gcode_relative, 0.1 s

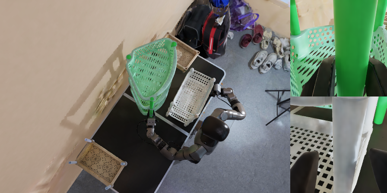R 139 -303 138, 87 45 -18, 46 -89 -2, 44. L 383 45 187, 54 -84 -1, -84 -54 0, 22. Camera 240 350 1669, 15 -24 -96, -84 -54 0

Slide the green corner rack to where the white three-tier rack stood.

T1 G91 G1 X0.0 Y0.0 Z0.0 A0.0 B0.0 C0.0 S44.4
T2 G91 G1 X2.7 Y-4.7 Z0.0 A0.0 B0.0 C-0.8 S0.0
